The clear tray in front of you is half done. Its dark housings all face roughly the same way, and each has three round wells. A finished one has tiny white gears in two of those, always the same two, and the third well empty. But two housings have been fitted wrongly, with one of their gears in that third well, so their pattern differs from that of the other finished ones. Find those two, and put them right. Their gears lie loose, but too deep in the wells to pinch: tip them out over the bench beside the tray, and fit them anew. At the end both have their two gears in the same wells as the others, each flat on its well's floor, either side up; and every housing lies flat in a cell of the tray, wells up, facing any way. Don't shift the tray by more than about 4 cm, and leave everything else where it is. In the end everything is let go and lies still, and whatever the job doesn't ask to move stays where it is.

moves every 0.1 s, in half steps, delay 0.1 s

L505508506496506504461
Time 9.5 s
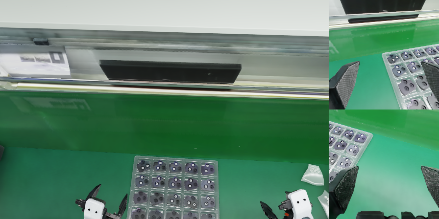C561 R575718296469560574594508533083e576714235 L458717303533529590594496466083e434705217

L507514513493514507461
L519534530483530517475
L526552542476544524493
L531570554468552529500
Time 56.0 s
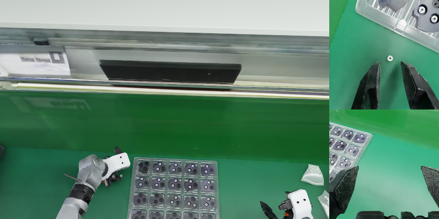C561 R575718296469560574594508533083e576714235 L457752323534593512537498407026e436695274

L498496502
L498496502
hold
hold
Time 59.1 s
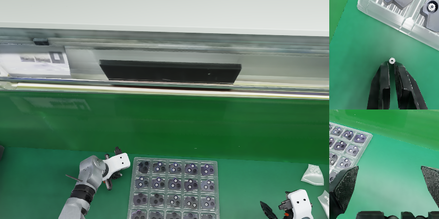C561 R575718296469560574594508533083e576714235 L457755325535593514538500407006e437697275

L502502496
L502496498500500498506
L500488498
L504480498
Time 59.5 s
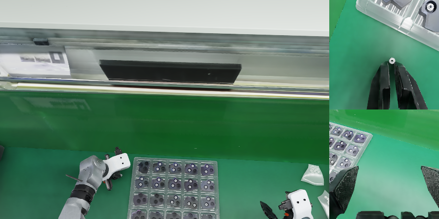C561 R575718296469560574594508533083e576714235 L457755324535593513537499407006e437696275

L504472504
L515464513
L524460518
L534464521
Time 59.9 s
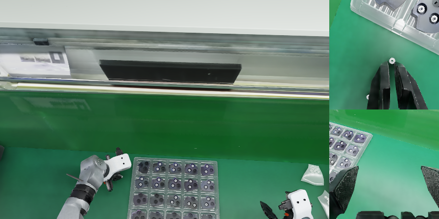C561 R575718296469560574594508533083e576714235 L458753323534594510537496407006e437695275

L540472523
L546480524
L546484524
L546484526
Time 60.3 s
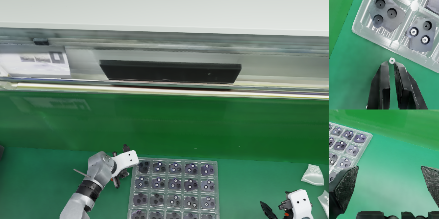C561 R575718296469560574594508533083e576714235 L464751324534593510537496407006e439695277

L546484526506498497500
L542484526506498499500
L540484527506498499500
L534488525506498499500
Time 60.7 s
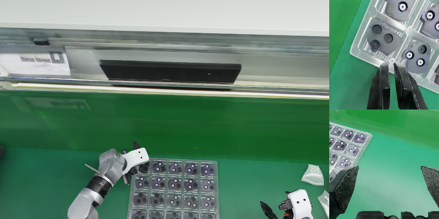C561 R575718296469560574594508533083e576714235 L472751326535593509537495407006e443696281

L530492523506498497500
L520496522506498499500
L514496521508500499500
L506496520508500499500
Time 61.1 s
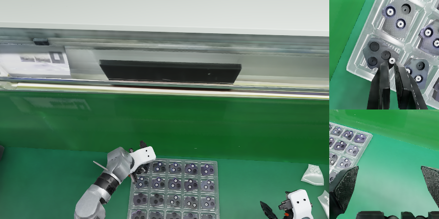C561 R575718296469560574594508533083e576714235 L478752328535593508538494408006e448697283

L504496518508500499500
L503496516508500499500
L501494514508500499500
L501494512506500499500
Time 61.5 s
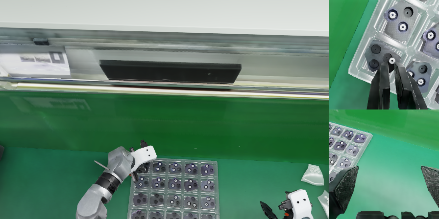C561 R575718296469560574594508533083e576714235 L478752329535593509537495407006e448697284

L501494510
L499494510
L501494508
L501494508
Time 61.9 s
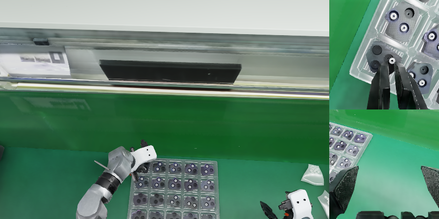C561 R575718296469560574594508533083e576714235 L478752329535593510537496407006e448697284

L500496504
L500496504
L500496502
hold
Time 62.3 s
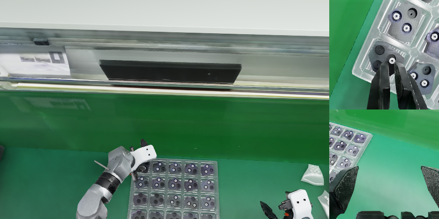C561 R575718296469560574594508533083e576714235 L478752330535593511538497407006e449697284

L502496502
hold
L502496502
L502496504
L502496502
hold
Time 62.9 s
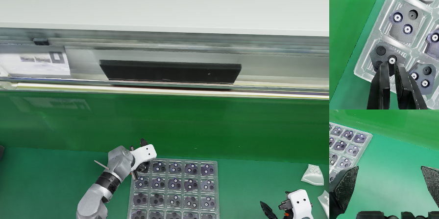C561 R575718296469560574594508533083e576714235 L478752330535593512538498408006e449697284

hold
hold
hold
L500500500502500500514
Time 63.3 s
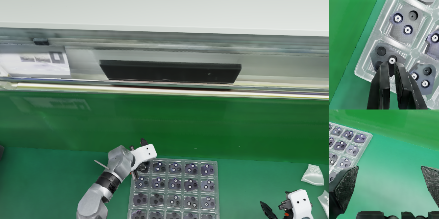C561 R575718296469560574594508533083e576714235 L478752330535593512538498407006e449697284

L500500500502500500506
hold
hold
hold
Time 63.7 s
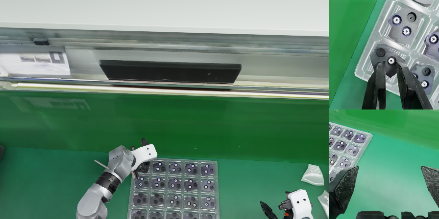C561 R575718296469560574594508533083e576714235 L479751330535593512537498407013e449697284

hold
hold
L500490500
L500476500
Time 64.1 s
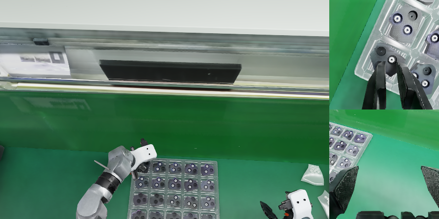C561 R575718296469560574594508533083e576714235 L478752330535593513538498407012e448697284

L488462497500500500514
L480454496500500500514
L447468491500502498508
L422484485
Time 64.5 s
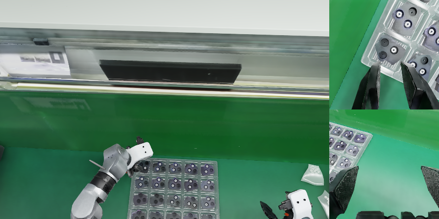C561 R575718296469560574594508533083e576714235 L475747330534593513539499408025e446694283

L396500481
L386510480
L386518482
L390524483
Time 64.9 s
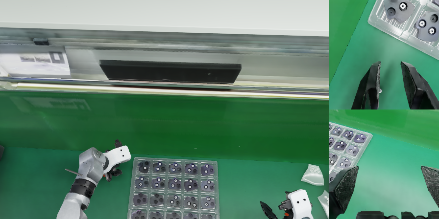C561 R575718296469560574594508533083e576714235 L456747327535593512539498408026e438693277

L417524489
L439522491
L471514494
L486508495
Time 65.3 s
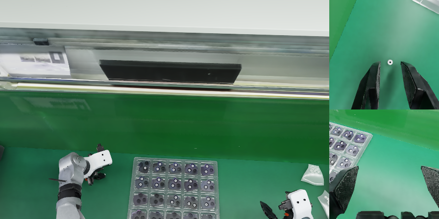C561 R575718296469560574594508533083e576714235 L443750325536592514538499407026e437694275

L494504495
L500504496
L500504496
L498504496
L498504496
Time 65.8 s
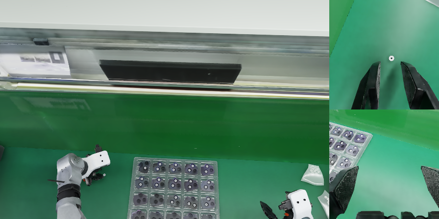C561 R575718296469560574594508533083e576714235 L442750325536592514538499407026e438695276

L500504496
L500502498
hold
hold
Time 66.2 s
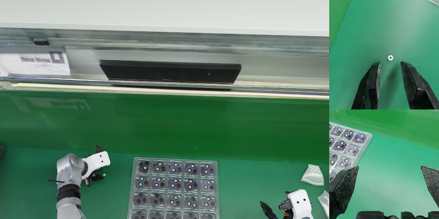C561 R575718296469560574594508533083e576714235 L442751325536593513537499407026e438695276

hold
hold
L502508502500500502490
L502516504500500502490
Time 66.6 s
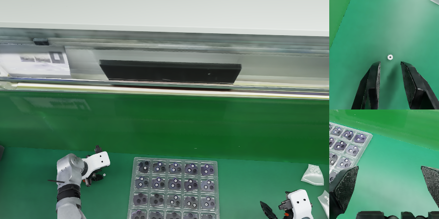C561 R575718296469560574594508533083e576714235 L442751324536593513537498407024e438695276

L502520504500498500494
L498518502
L496512502
L496510500
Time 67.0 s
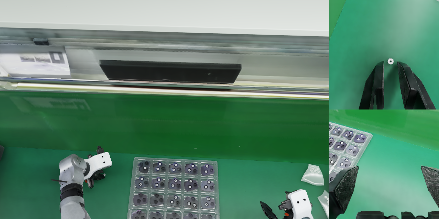C561 R575718296469560574594508533083e576714235 L442754325536593512538498407016e440697277

L496506500
L498504500
hold
hold
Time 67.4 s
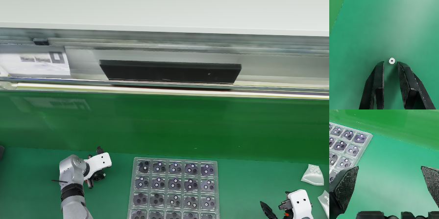C561 R575718296469560574594508533083e576714235 L442755325536593513538498407016e440698278

hold
L500502500500500502490
L500502500500500502490
L500502496
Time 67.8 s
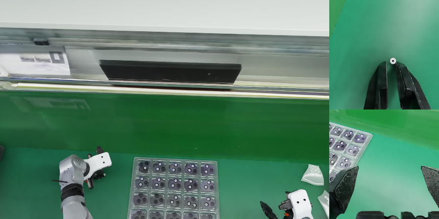C561 R575718296469560574594508533083e576714235 L442755325535593513538499408008e440698278

L496502496
L496500496
L496500498
L498494498500500500506
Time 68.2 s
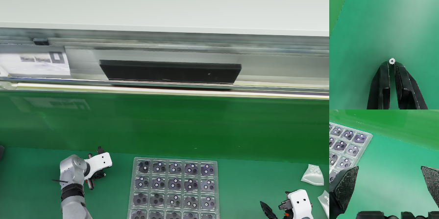C561 R575718296469560574594508533083e576714235 L442755325535593513538499407006e440697277

L498486498
L504478502
L512474505
L525470510
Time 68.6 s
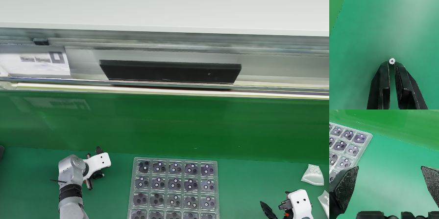C561 R575718296469560574594508533083e576714235 L441754324534593513538499408006e439696276

L535466515
L550472518
L556478519
L562486521
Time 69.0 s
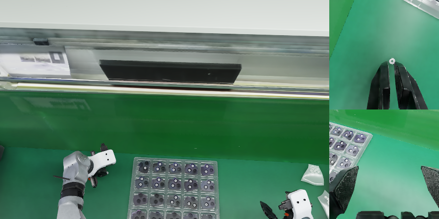C561 R575718296469560574594508533083e576714235 L447750325534594511538498407006e438694276

L566488522
L570492522
L566490522
L566492522
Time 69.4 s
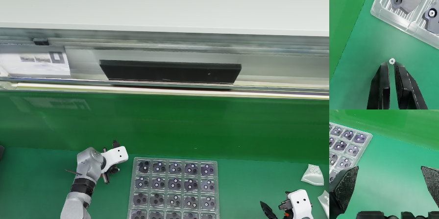C561 R575718296469560574594508533083e576714235 L456749328533594511538498407006e440694278

L566490524
L566490522
L562490523
L552494520
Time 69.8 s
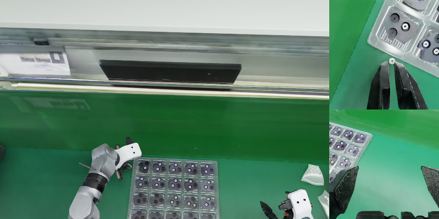C561 R575718296469560574594508533083e576714235 L467750331534593511538497407006e445695282

L548496520
L531500515
L525500514
L515500511
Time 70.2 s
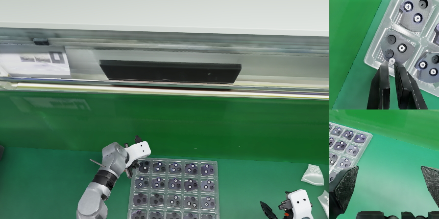C561 R575718296469560574594508533083e576714235 L473751332534593511538497408006e449696284

L513502509
L509498509
L509496507
L508494505
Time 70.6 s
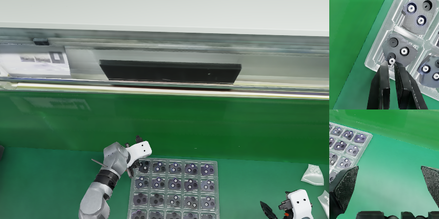C561 R575718296469560574594508533083e576714235 L474752333534593512539497408006e450696285

L508494505
L508494505
L508494505
L506494505
L506494505
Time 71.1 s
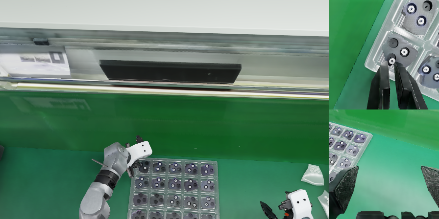C561 R575718296469560574594508533083e576714235 L474752333534593512538498408006e450696285

L504494504
L502496502
L500496502
hold
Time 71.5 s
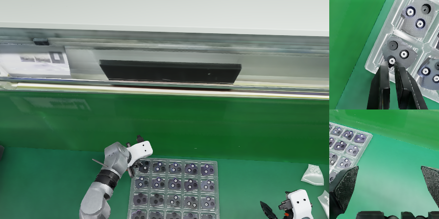C561 R575718296469560574594508533083e576714235 L475752334535593512538498407006e451696285

hold
hold
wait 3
R500500500500500500460 L500500500500500500514
R500500500500500500460 L500500500500500500506
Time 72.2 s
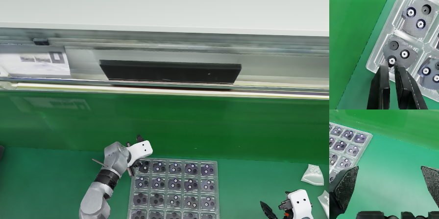C561 R575718296469560574594508533076e576714235 L475751334535593512538498407008e451696285

R500500500500500500469
R500500500500500500488
hold
hold
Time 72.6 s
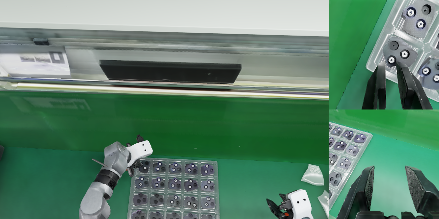C561 R575718296469560574594508533039e576714235 L475751334535593512538498407012e450696285

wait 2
L500488500
L500476500
R486508501500492498500 L495464492501500494518
R474514502498484496500 L491460485503500488518
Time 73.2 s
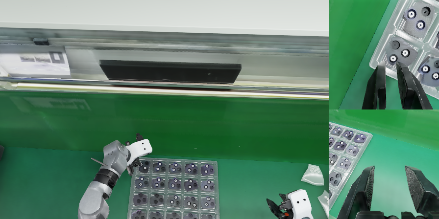C561 R575718296469560574594508533039e576714235 L474749334534593514538500408012e450695285

R436532504495464490500e499498490 L479458470508500475510
R408548504493448487500e501498494 L470460454509502465500
R376560505491434485500 L465458449511502467500
R364566508491430485500 L476452452512506473500
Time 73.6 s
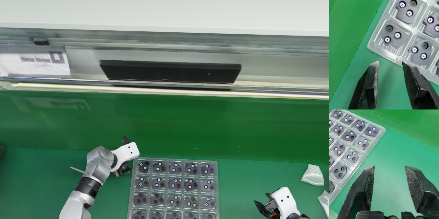C561 R564724297458564564585504552039e576714234 L467743328544588517540498408030e438693277

R356572506490430483500 L487458465509506483500
R358576504490430483500 L492468477505504490500
R360578502490432483500 L503482488501502492500
R362580502488434481500 L501494494
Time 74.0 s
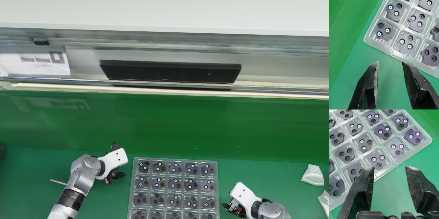C561 R543733299443570543561501579039e575715241 L463736323551583521538499408030e431690269

R371576499489450485500 L504500496
R381574496491464489500
R413558493494482495500
R442540497498492496500
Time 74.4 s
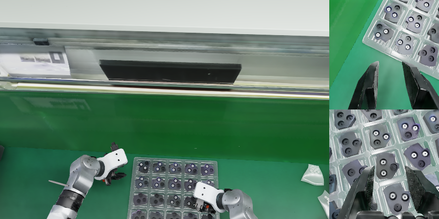C561 R518746300439577519532502595039e568718255 L463736323553582520538499407030e431689269

R474518500
R488504503
R497496506
R495496506
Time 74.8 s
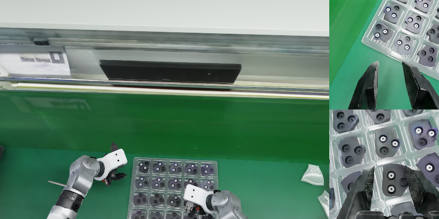C561 R513750299439578517530503595039e564720257 L463736322553582520538498408030e431690268

R494494505
R496496502
R498496502
R498496502
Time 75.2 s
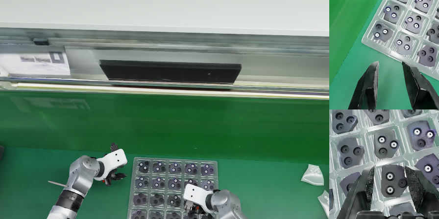C561 R513750299440578517530502595039e564719258 L463736322554582520538498408030e431690268

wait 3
R501502506
R505506510502502500500
R505510510
R505512506
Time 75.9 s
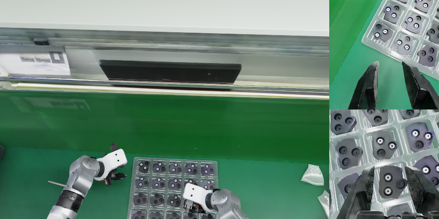C561 R513750300439577518529501596039e564719258 L463736322554582520538498408030e431690268

R502514500
R502514498
R502514498
R502514498
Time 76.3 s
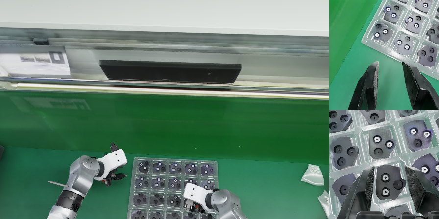C561 R513751301439577519530500595039e564720257 L463736322554582520538498408030e431690268

R502510498
R502508496
R502506496
R502506496
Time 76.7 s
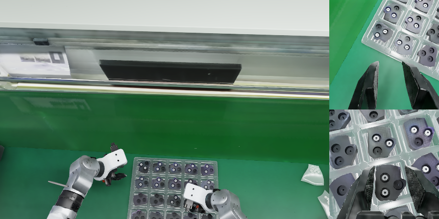C561 R513752301439577519530500595039e564720257 L463736322554582520538498408030e431690268

R502504498
R502504498
R502504498
hold
hold
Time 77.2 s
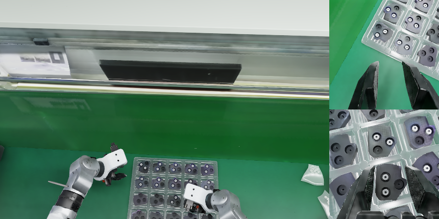C561 R513753301440577519530501595039e564720257 L463736322554582520538498408030e431690268

hold
hold
R500500500500500500487
R500500500500500500487
R500500500500500500493
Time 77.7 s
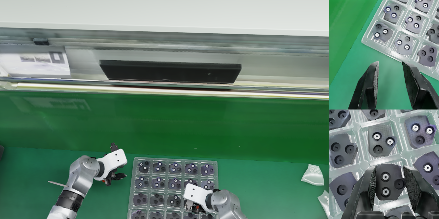C561 R513753301440578519530501595033e564720257 L463736322554582520538498408030e431690268

R500500500500500500494
R500500500500500500494
R500500500500500500494
R500494500500500500504
R500486500
R500472500
R498460500
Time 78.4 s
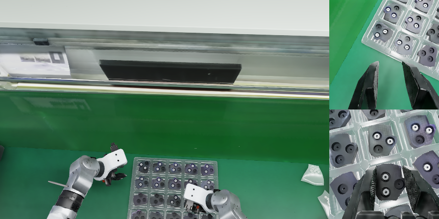C561 R513752301440578519530501595033e564720257 L463736322554582520538498408030e431690268

R498468502
R498482500
R500494500
R500494502
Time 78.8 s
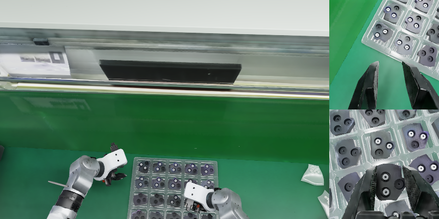C561 R513748301440578519531500595033e564719258 L463736322554582520538498408030e431690268

R500494502
R498496502
R498496502
hold
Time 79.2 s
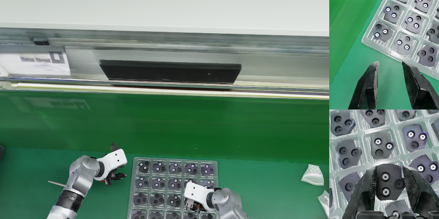C561 R513748301440578519531500595033e564719258 L463736322554582520538498408030e431690268

hold
hold
hold
R502480502500506504500
R506462501501512510500
